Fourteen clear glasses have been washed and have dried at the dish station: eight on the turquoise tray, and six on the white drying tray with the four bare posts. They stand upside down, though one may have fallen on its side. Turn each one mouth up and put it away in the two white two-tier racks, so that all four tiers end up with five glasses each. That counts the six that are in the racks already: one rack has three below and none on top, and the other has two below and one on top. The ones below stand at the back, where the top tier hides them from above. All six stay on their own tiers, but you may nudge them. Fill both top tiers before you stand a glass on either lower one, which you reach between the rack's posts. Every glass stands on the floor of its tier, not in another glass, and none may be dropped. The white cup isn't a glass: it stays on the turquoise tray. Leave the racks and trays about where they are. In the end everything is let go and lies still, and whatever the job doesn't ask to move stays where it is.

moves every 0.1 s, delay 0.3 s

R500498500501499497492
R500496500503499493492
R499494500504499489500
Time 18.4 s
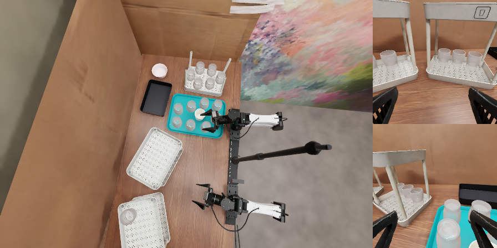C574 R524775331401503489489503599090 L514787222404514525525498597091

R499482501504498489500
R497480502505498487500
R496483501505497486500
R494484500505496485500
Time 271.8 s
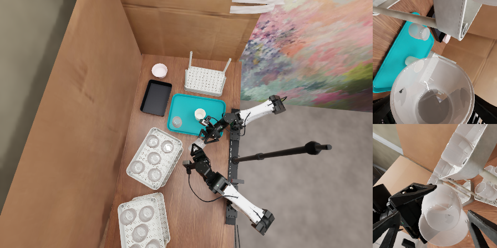C574 R519752298424487436458585532082 L515758284470551581461416538070

R491526506512498488500 L488524461485491510490
R487520504513498490500 L489521465487491509490
R486512504513498492500 L488522464486491509490
R484516505514498491500 L488523461484491509490
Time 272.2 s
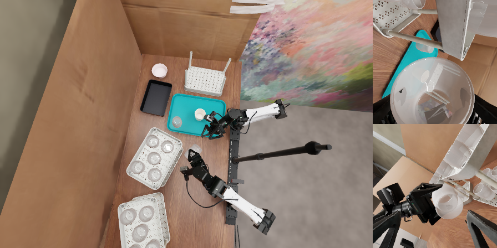C574 R524752303423489437459584535082 L511762276462556574464418544070

R484518505513498491500 L490521464485492508490
R482521506513498490500 L488521462484491510490
R481522508514498489500 L487522459484491511490
R484518508512499491500 L488518463486491510490
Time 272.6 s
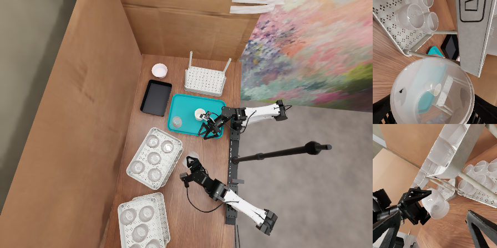C574 R519755305423507437469583547082 L508769266452562562466422552070

R482519511513500491500 L487518462485491509490
R480522515514501490500 L486518460484491510490
R480520516513502491500 L488517462485492509490
R481522518514501490500 L488519458483491508490
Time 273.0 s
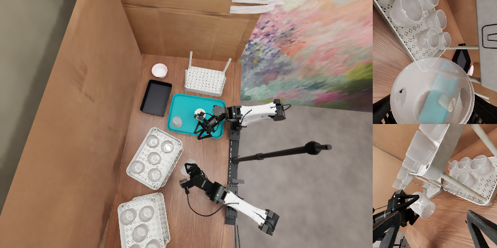C574 R512761307425525439479579558082 L505776257443566549468428561070

R481523519515500489500 L488519457482491508490
R482520518513500490500 L489517459483491508490
R483521518513500490500 L490519458483491507490
R484522520514500489500 L490519456482490507490
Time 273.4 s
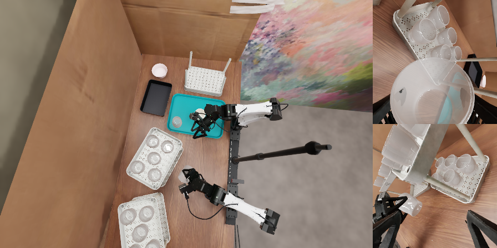C574 R506765311428541444488572568082 L501782247436568535468435569070

R484521520513500490500 L491519458483491506490
R485522522513500490500 L492520456481491505490
R485522523514500489500 L492522453480490504490
R487521521513500489500 L494522456481490503490
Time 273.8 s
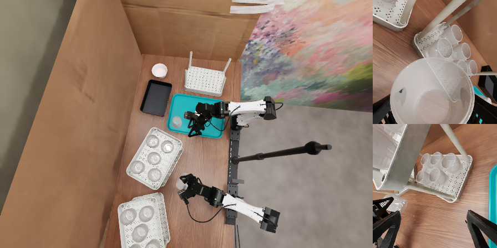C574 R501769315434556450494563578082 L498787237429568520467443576070

R487522524514499488500 L495523453480490502490
R488523527514499487500 L496522451479489503490
R489521524512500489500 L497518456481490502490
R490521525513499488500 L501518454480489501490
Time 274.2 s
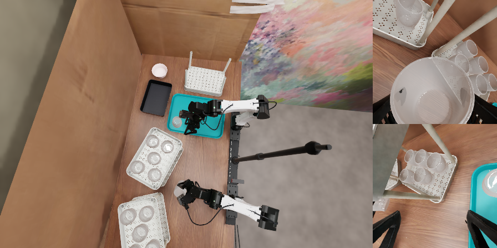C574 R496772320441569458499551586082 L494792227424565504465453581070

R490521527514499486500 L501517451479488501490
R491519524512500488500 L502515457481490500490
R492522527513499487500 L506516455480489499490
R493522530515499485500 L507514451478488500490
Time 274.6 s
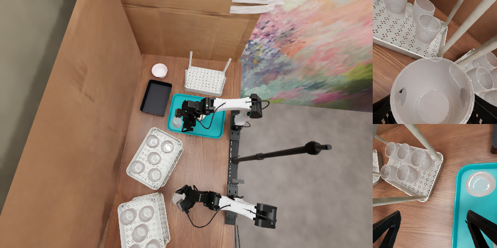C574 R492776326450580468503539592082 L491796216420559488461464585070

R493520525511500488500 L507512459482489499490
R495524525512499487500 L510512458481488497490
R497525526513499484500 L510508458480487499490
R497523522511499486500 L510506464483488499490
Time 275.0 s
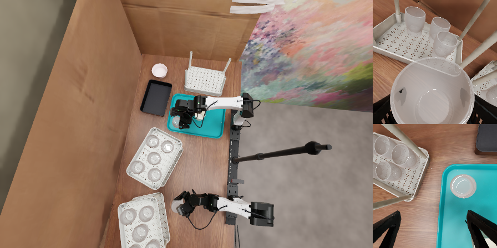C574 R488778332460589478504525597082 L490799205420553472455476586070

R497527521510500487500 L510508465484488496490
R499528519509500487500 L508506467486489497490
R498528518509500487500 L506504467486489498490
R500527515507500488500 L508505473488490497490
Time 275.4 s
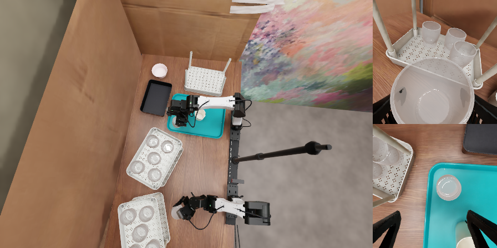C574 R485782337471595489503512599082 L490800196421545458448488585070

R501525511504500491500 L506506479491493495490
R502523507502501493500 L504505482494494496490
R503522505500501494500 L501502485496495498490
R502524504500501495500 L498499487497495499490
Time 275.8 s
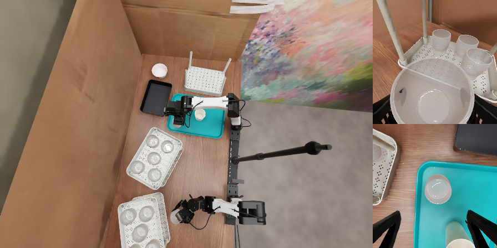C574 R483787341478598497502503600082 L488800190424540449443496582070

R504526503499501494500 L495495487498496501490
R506529503499502492500 L492492487498496502490
R509531502499502491500 L493492489498496502490
R510529502499502491500 L494493492499497502490
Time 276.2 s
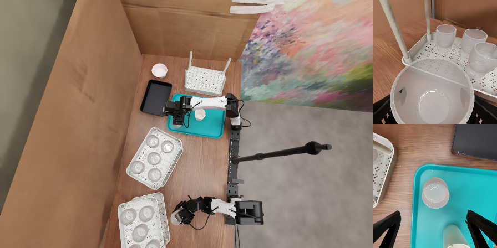C574 R480788341477597499501502600082 L489802188426542447442501581070

R512526502499502491500 L497493493499497502490
R513526502499502491500 L498493493499497502490
R513526502498502491500 L498493493499497502490
R513526502498502491500 L498493493499497502490
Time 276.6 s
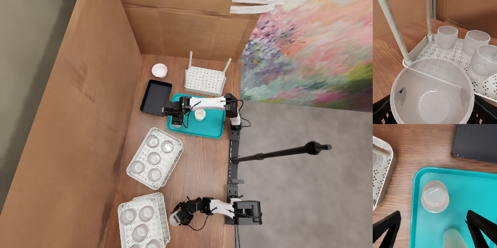C574 R479789342476597499501501600082 L487802187427542446441502581070

R510521501499502493500 L498495494499497502490
R507512502499501495500 L500497495
R503504502 L501499496
R502501502 L501499497
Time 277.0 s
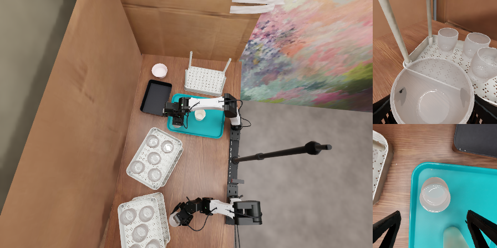C574 R481793342481598499501501600082 L486801186427541445440501580070

L501499498
hold
hold
hold
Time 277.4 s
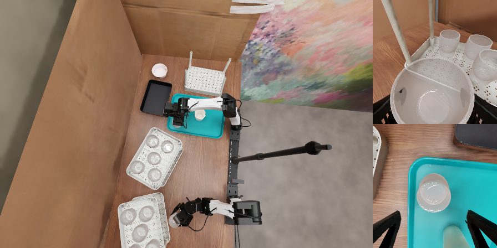C574 R482795342484599499502501600082 L486800185428540444439501579070

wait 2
R499505498 L501490498
R499511497 L502480495500501501490
R498515496499500500500 L492480487
R500517496 L478483481500501504490
